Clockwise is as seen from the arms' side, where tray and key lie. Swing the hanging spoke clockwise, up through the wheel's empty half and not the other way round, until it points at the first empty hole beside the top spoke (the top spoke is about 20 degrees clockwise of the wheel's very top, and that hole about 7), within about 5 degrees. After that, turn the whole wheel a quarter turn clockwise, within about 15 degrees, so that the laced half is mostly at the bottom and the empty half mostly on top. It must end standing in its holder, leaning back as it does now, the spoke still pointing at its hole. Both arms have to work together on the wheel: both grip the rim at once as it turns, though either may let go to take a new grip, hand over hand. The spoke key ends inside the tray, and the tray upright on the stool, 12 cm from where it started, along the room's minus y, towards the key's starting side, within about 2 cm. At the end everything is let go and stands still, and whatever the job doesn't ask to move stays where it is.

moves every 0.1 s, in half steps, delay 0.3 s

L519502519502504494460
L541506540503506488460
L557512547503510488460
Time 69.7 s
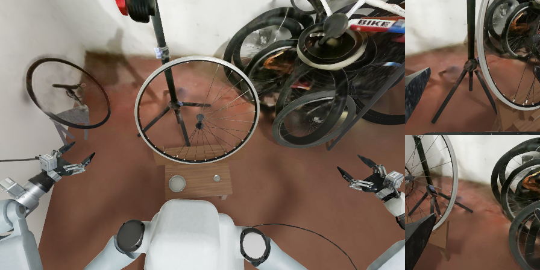C566 R636670298458530585590500544102e616691176 L388671312541530586591494459102e380681168

L561510544503512488473
L557508543503510488485e462530540
L558508538501510490493e463532542
L566504536501510490500
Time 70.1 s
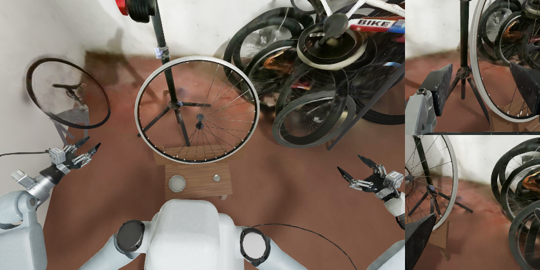C566 R636670298458530585590500544102e616691176 L397672321548524584588488454052e375683173

L566506536501510490500
L546506523500508494500
L547506519498506496500
L558504526500506496500e473518542
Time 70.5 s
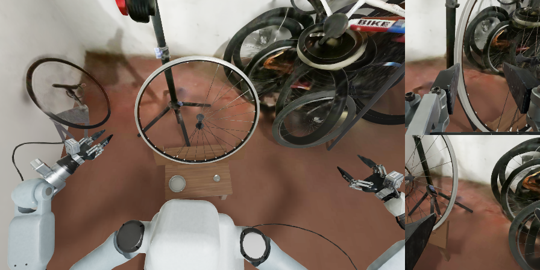C566 R636670298458530585590500544102e616691176 L409673329555519582584482448046e368687181

L574506527500512496500e467522554
L549502515500508496500
L549504513498506498500
L561506518496508498500
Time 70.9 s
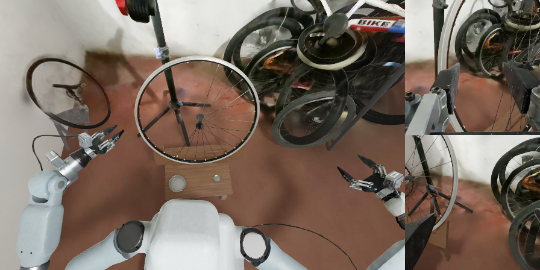C566 R636670298458530585590500544102e616691176 L419674334559517579580479444046e363689189

L577508519496510498500
L549506513498506500500
L553506509498508500500e485516543
L561508512496508500500e482518557
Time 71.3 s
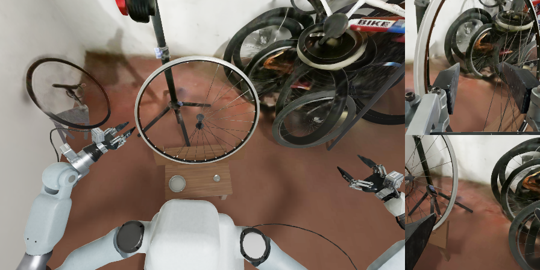C566 R636670298458530585590500544102e616691176 L430675338563518576577476441046e359690198

L579510511496510502500
L551506507498506502500
L552508503498506502500
L561514506496506504500
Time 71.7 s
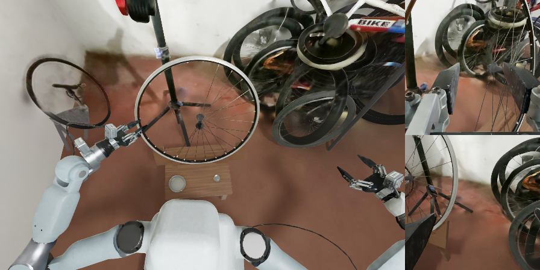C566 R636670298458530585590500544102e616691176 L442676341566520572575476438046e355692208

L578518503494510506500
L550510503496506504500
L550512501496506504500
L560520502497504508500
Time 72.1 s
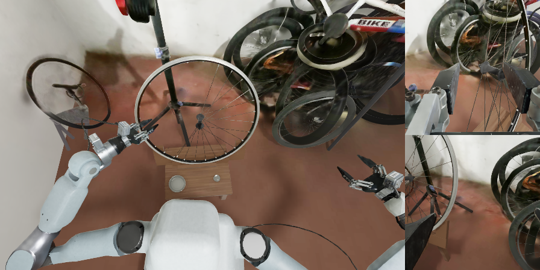C566 R636670298458530585590500544102e616691176 L454679343569524569573476436046e353692219

L576526497495508510500
L550516495496506506500
L546518497499504508500
L554530499497504512500
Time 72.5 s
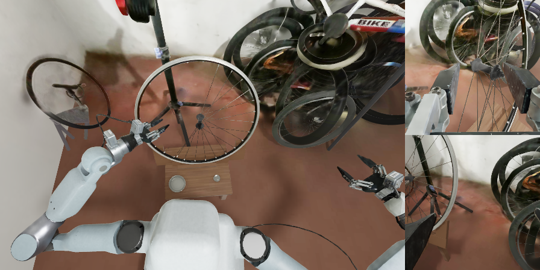C566 R636670298458530585590500544102e616691176 L465683344569529566572478434046e352692231

L572536492495508514500
L544520495497504508500
L540526496497504512500e509486548
L546542499497502518500e516480563
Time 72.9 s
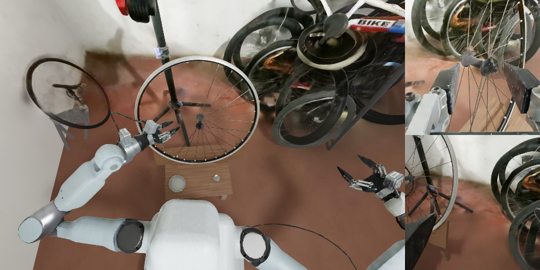C566 R636670298458530585590500544102e616691176 L475688344568536563572481433046e354692244

L558550494495504520500
L548556493496502524500
L536552496497500524500
L530544494499502520500
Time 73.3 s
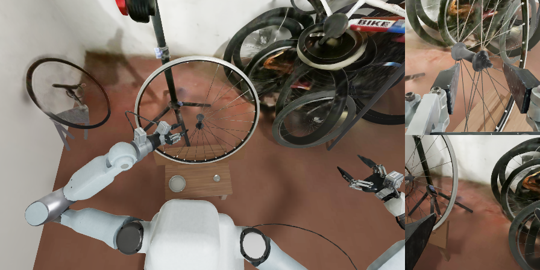C566 R636670298458530585590500544102e616691176 L484696344565546561573487432046e357690258

L520530495499502514500e514466527
L512528497499500512500e511464519
L506526502501498514500
L508526498501498512500
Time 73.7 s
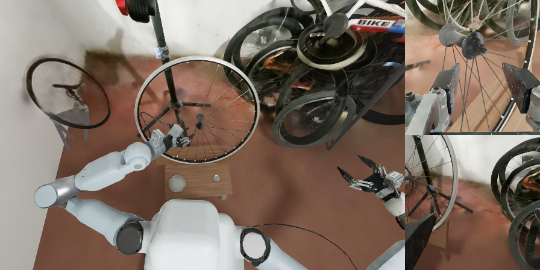C566 R636670298458530585590500544102e616691176 L490705343558555560573497432046e361686269

L508520498501500510500
L506516498499500508500e508468505
L504512500e506462500
L500510502500500506500
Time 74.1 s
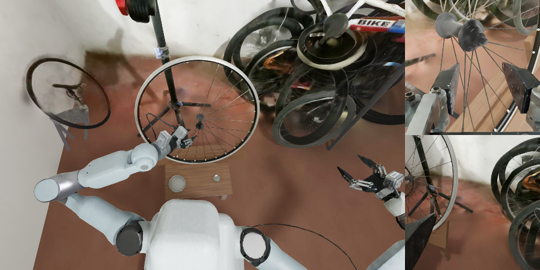C566 R636670298458530585590500544102e616691176 L491710343552559561575503433046e364681273

L500512502500500508500
L502512502500498506500
L500510500500498504500e506470498
L500506498e502472494
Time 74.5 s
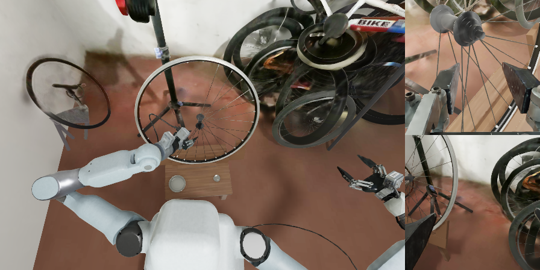C566 R636670298458530585590500544102e616691176 L492712343549562561574506433046e365676274

hold
hold
hold
hold
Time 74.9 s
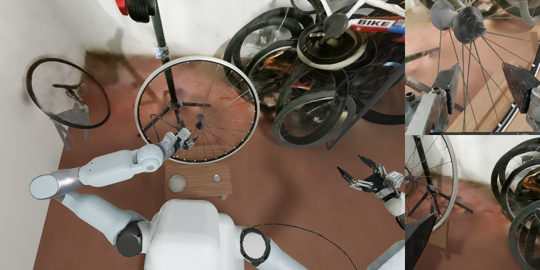C566 R636670298458530585590500544102e616691176 L492714344548563562575508434046e366673274

R496500504500500500493 L510508505
R494500506500498498493 L519514511500502502500
R485500517502496496476e498478498 L519522517
R479500523502496494479e498476500 L519522521e519474517
R468504536501494492472 L515522517e517468511
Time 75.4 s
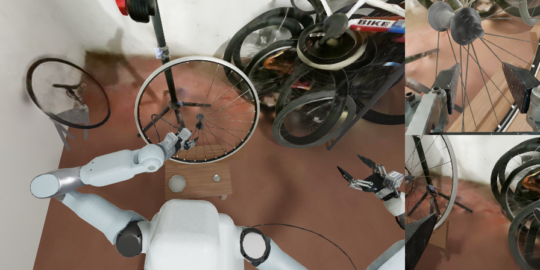C566 R636670298457530585589500545096e616691176 L494715344548563561574509433046e367672276

R455498547503490490482 L509516517
R447496553503488488489 L505514516
R447496553505490486500 L503512514
R455498545503492490500 L501510510e504478496
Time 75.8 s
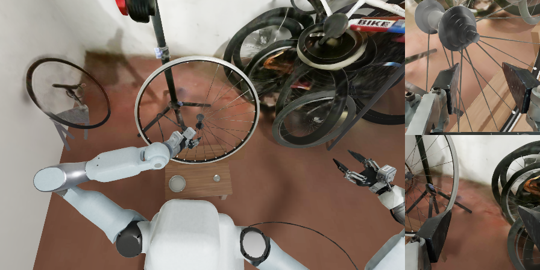C566 R630670305455531584587495548065e618689178 L497719348548563561574509433046e371668279

R453496543503490490500 L493506508e499476486
R451494549505490488500 L481504511
R453496545503490488500 L479504511
R453496543503492488500e521516545 L473504510
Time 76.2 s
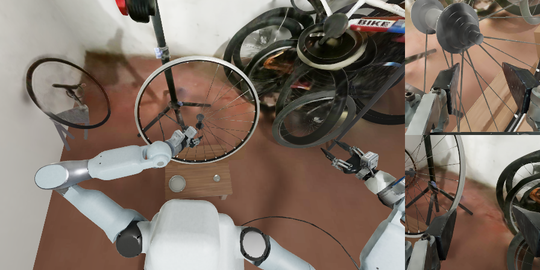C566 R622670315453532582583486554062e621689185 L498721349548563561574508433046e371667280

R451494547505492488500e521520551 L468502508e482492467
R452494539505490492500 L470504506e486484469
R454494537503492490500 L462498506
R453492543503492488500 L454494507
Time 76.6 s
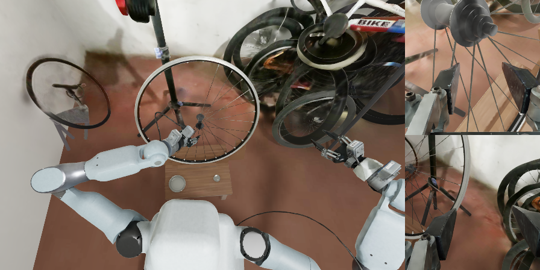C566 R612669325451534580578477558062e625690193 L494721350548563561574508433045e369667276

R456492533503492490500 L462492508
R460494533503494490500 L459482513e481498459
R452490539505492488500 L445472517e477498447
R458494529503492492500e511510543 L453476521
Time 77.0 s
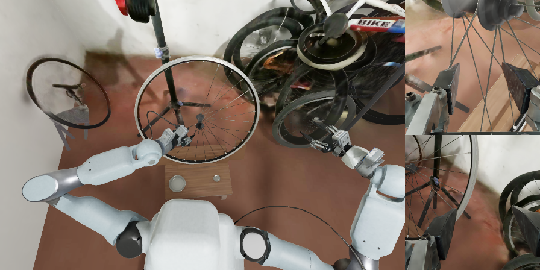C566 R604668332449536578573471561062e628691201 L487721351548563561574508433045e365667269

R464494526504494494500e508510540 L461468524
R460490531505494492500 L460456527
R462494526503494492500 L464454530e496478474
R465494524503496492500 L474450534e507462482
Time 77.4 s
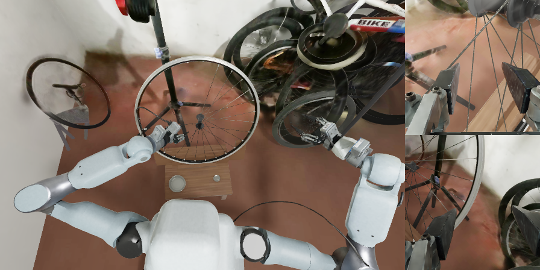C566 R596666339448537577568464564062e630692210 L479716353548564560573508433045e362666262

R462490526503494490500 L476444536
R465492520503494492500 L480450533
R467490520504494494500 L490448535
R466490526503496492500 L498442536e526440498
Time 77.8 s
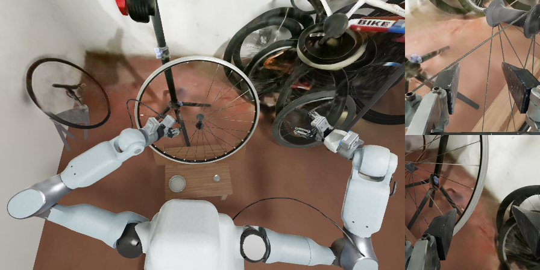C566 R588665345447539576563458565062e632691218 L473706358548564560574508433045e363662259

R469492520504496494500 L496448534
R473490518504496494500 L504450534
R469490520503496492500 L518448535
R471492516504496496500 L518452531e540438502
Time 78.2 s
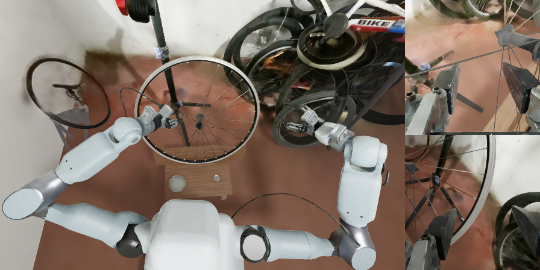C566 R582664349446540574559454567062e632690225 L473696364548563561574509433045e367653259

R475492516504496496500 L522454531e546434499
R471492518504496494500 L530454532
R475492514502496494500e499484518 L526458528
R481492511502498496500e499484512 L534462526
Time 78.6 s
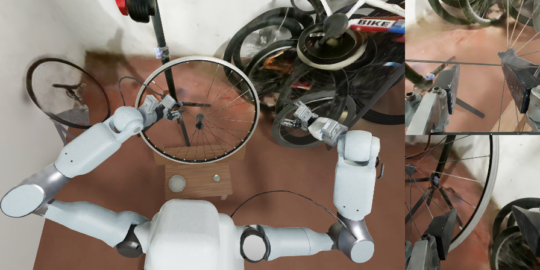C566 R577662353446540574555450567062e632689231 L478688370548563561574508433045e374643262

R481492515504498496500 L548464527e566438506
R481496513 L543470521e566436496
R483496511502498496500 L533474522
R485496511502498494500 L539480520
